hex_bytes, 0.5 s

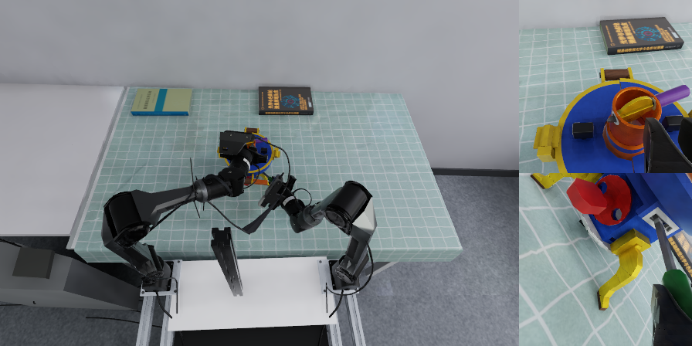R 66 879 502, -36 34 87, 51 -71 48, 16. L -25 719 540, 15 49 86, 99 -1 -17, 18. Camera 968, 1 85 52, 100 -2 0

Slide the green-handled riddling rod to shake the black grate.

8167DD7ED7D27CD820FFF800800800800800800D52
